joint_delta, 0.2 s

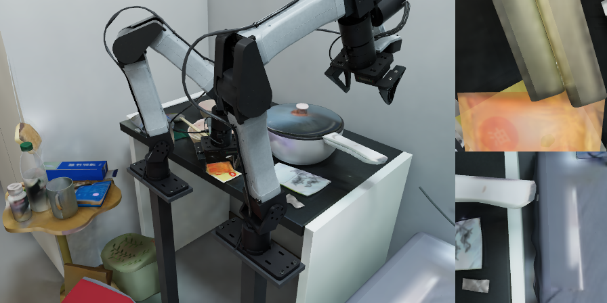R joints -13 76 98 -84 -5 -12, 272 -239 318, 48 -2 -88, 0 -100 2, 98. L joints -35 77 34 -49 -10 -96, 159 113 22, 7 16 -99, 88 -48 -1, 88. Camera -496 -650 628, 58 65 -49, 74 -67 0

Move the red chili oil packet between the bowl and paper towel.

L503496498502500503495
